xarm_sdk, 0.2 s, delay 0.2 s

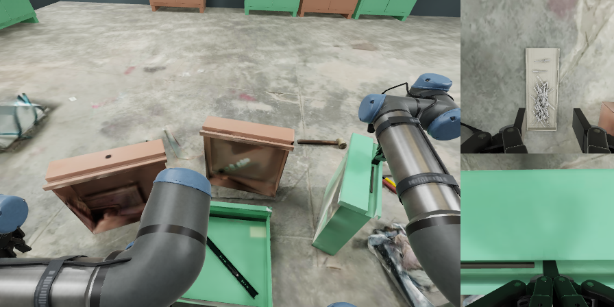R 471 -516 365, 0 0 -100, 89 -45 0, 0. L 135 605 258, 0 0 -100, 91 42 0, 48. Camera -77 26 927, 71 -1 -71, 2 -100 3
right.set_servo_cartesian([471.2, -516.0, 364.6, 180.0, 0.2, 63.1])
right.set_gripper_position(0)
left.set_servo_cartesian([135.0, 605.3, 257.9, 179.9, -0.2, 115.0])
left.set_gripper_position(470)

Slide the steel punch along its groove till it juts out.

right.set_servo_cartesian([455.8, -507.5, 359.6, 179.8, 0.1, 63.1])
left.set_servo_cartesian([134.9, 605.2, 257.9, 179.9, -0.2, 115.1])
left.set_gripper_position(468)
